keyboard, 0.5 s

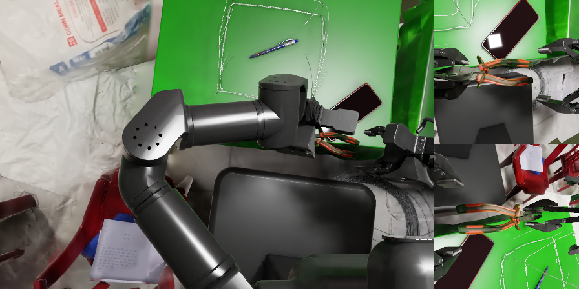R 374 1038 45, -60 80 8, 30 13 95, 84. L 231 1030 84, 36 91 -20, -24 -11 -96, 24. Camera 1165, 0 100 6, 100 0 0

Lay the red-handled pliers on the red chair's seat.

R> d9 r2 w3 k3 q1 l3 L> a28 f25 s12 k2 q17 l6 x24
